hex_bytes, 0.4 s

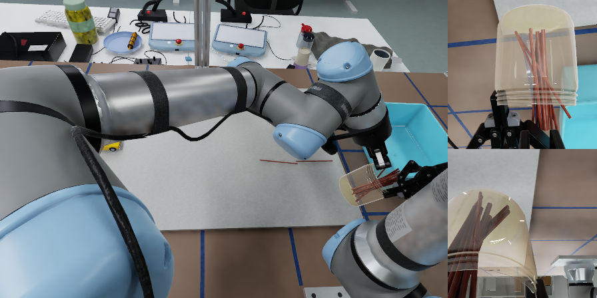R 437 542 310, -86 50 -5, 6 0 -100, 4. L 396 472 353, 61 79 -4, 7 0 100, 18. Camera 711, 6 79 62, 100 -7 0

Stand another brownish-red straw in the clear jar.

800800800800800800FFF86D86883D7F18567EFCC8
